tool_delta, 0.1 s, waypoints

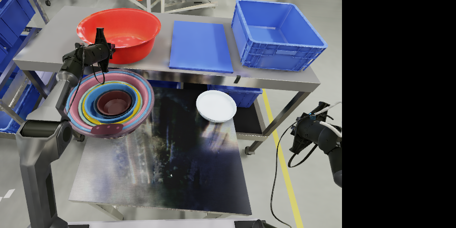R 439 471 321, 29 69 66, 37 -72 59, 18. L -229 447 669, 22 39 89, -3 92 -39, 4. Camera 701, 4 80 60, 100 -4 0

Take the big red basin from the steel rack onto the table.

R500501500500499499501 L507487495504500501496
